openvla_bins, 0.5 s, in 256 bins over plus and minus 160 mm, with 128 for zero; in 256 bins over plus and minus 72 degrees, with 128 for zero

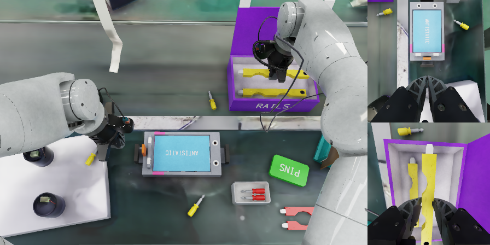R 279 -157 881, 0 31 95, 2 -95 31, 25. L -168 54 758, 21 38 90, -2 92 -38, 0. Camera 859, 1 -38 -92

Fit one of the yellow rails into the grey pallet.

44 188 86 128 128 128 37 106 126 123 128 131 126 0
